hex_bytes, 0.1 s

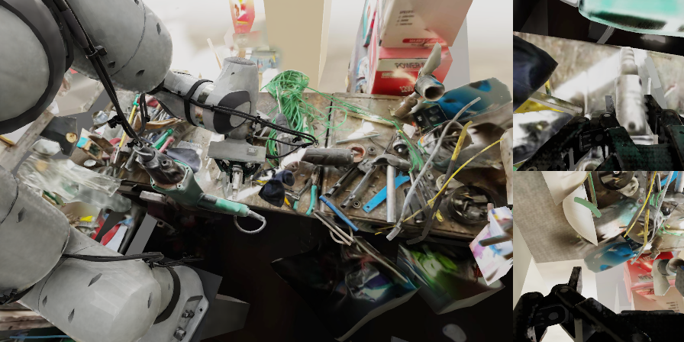R 431 307 162, 15 87 46, -94 -1 33, 88. L -160 672 348, -21 92 -34, -98 -19 9, 34. Camera 700, -13 87 48, 99 15 0

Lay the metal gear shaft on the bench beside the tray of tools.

8008008008008008000007F48247538117947DAFFA
